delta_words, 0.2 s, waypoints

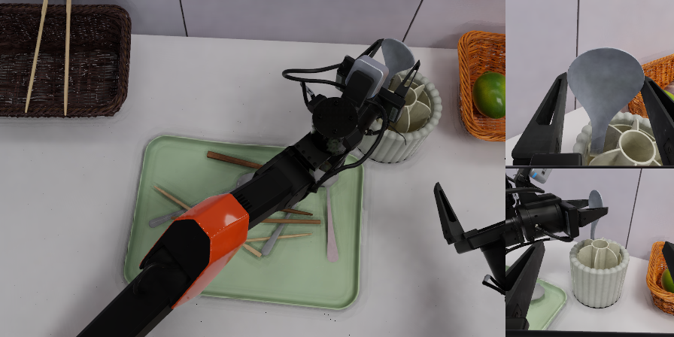R 286 690 229, -34 -7 94, 94 -2 34, 97. L 211 727 429, 60 -3 80, 80 -7 -60, 59. Camera 925, 0 94 33, 100 0 0

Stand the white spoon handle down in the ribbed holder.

R right 0 tipaway 0 L right 3 down 32 away 5 tipnear 3 tipleft 1 close 41
